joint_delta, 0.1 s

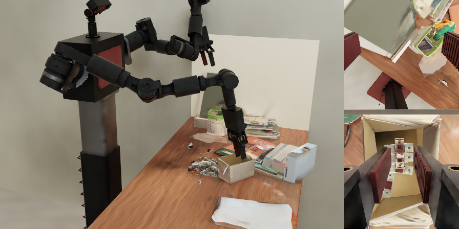R joints -20 82 79 -38 29 86 -22, 669 -82 99, 21 10 -97, 76 -65 10, 26. L joints -15 103 -132 -113 108 141 37, 376 463 342, 29 2 -96, 63 -76 17, 86. Camera 938 -1676 860, -32 88 -34, 94 34 0

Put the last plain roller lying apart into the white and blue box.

R507495501491503515503504
